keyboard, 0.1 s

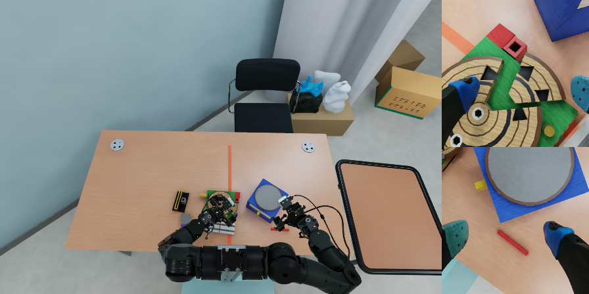R 267 1133 317, -32 82 48, 83 -1 56, 71. L 42 1262 386, 58 63 52, 61 9 -78, 88. Camera 1320, 0 86 51, 100 0 0

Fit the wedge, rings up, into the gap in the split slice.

R> x1 L> d2 f1 i2 q4
